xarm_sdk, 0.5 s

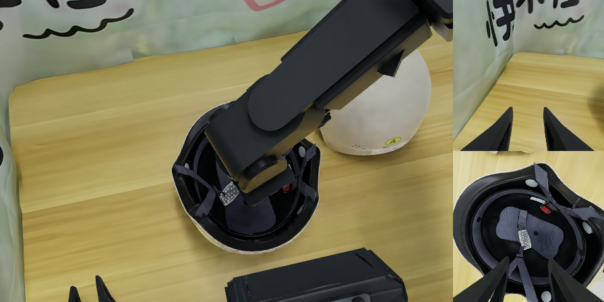R 259 -26 185, 8 -16 -98, -95 -32 -2, 44. L 150 244 119, 96 19 -22, 20 -98 0, 34. Camera 120 45 726, 30 -6 -95, -21 -98 0
right.set_servo_cartesian([259.3, -26.3, 185.4, -178.6, -10.2, -71.3])
right.set_gripper_position(375)
left.set_servo_cartesian([149.6, 244.3, 119.0, -179.8, -77.5, 11.2])
left.set_gripper_position(289)

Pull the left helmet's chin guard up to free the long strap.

right.set_servo_cartesian([281.2, -30.3, 170.3, -180.0, -12.8, -68.1])
right.set_gripper_position(386)
left.set_servo_cartesian([149.6, 244.3, 118.8, -179.8, -77.5, 11.2])
